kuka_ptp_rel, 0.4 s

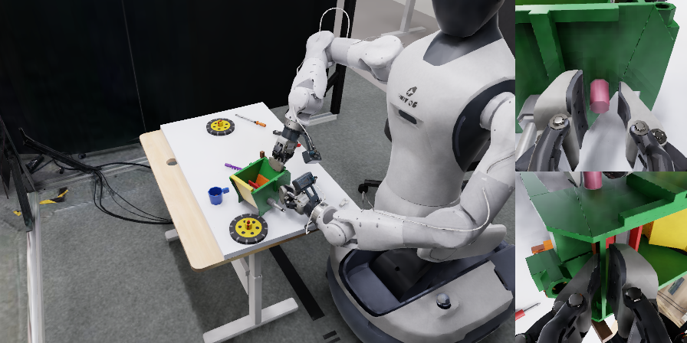R joints -39 -11 19 -130 -70 -42 48, 382 -245 121, 47 16 -87, 82 29 50, 4. L joints 62 -85 -15 -59 63 -11 27, 381 -190 73, 33 -94 1, -94 -33 1, 23. Camera 880 695 971, -32 -71 -63, -91 41 0

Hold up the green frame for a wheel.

R: PTP_REL {A1 0.01, A2 -0.07, A3 -0.02, A4 -0.12, A5 -0.20, A6 0.29, A7 0.22}
R: GRIP(0.0)
L: PTP_REL {A1 0.84, A2 5.62, A3 0.45, A4 -5.37, A5 1.17, A6 -0.12, A7 0.53}
L: GRIP(23.1)
